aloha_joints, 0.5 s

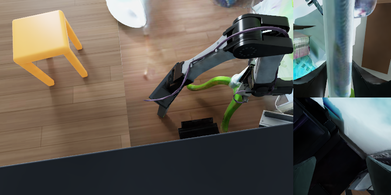R joints 19 59 76 -50 16 11, 279 -254 319, 85 1 -53, 1 -100 0, 87. L joints 29 116 52 -1 -55 117, 248 630 44, -19 83 -52, -97 -25 -4, 37. Camera 91 -3 698, -21 27 -94, 79 61 0
[0.512, 2.020, 0.909, -0.022, -0.957, 2.042, 0.43, 0.340, 1.033, 1.325, -0.881, 0.280, 0.184, 1.00]

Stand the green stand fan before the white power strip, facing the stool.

[0.455, 2.181, 0.915, 0.132, -1.059, 2.026, 0.00, 0.340, 1.033, 1.325, -0.881, 0.280, 0.184, 1.00]
